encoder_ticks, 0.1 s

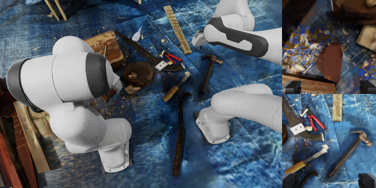R joints 0 -39 1 -158 -1 120 44, 330 -312 316, 1 -2 -100, 2 -100 2, 78. L joints -2 0 -5 -166 2 165 78, 341 266 100, 0 1 -100, -68 -74 -1, 78. Camera -132 171 970, 39 -9 -92, -25 -97 0
2042,1601,2057,245,2041,3410,2553,78,2022,2044,1995,161,2073,3927,2937,78

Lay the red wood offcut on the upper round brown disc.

2042,1601,2057,245,2041,3410,2553,78,2022,2069,1998,171,2061,3944,2960,77
